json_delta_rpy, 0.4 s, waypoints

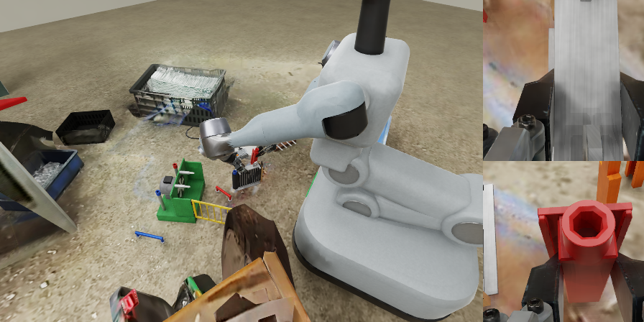R 387 -171 99, 58 52 -63, 67 -74 0, 26. L 373 -28 108, -36 -44 -82, -77 64 0, 29. Camera -36 773 1090, 34 -62 -71, -88 -48 0

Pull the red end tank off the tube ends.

{"right": {"position": {"x": 6.1, "y": -0.3, "z": -8.6}, "rotation": {"roll": 0.0, "pitch": -0.1, "yaw": -0.4}, "grip": 0.00}, "left": {"position": {"x": 0.1, "y": 0.2, "z": 0.1}, "rotation": {"roll": 0.1, "pitch": -0.1, "yaw": -0.1}, "grip": 0.00}}
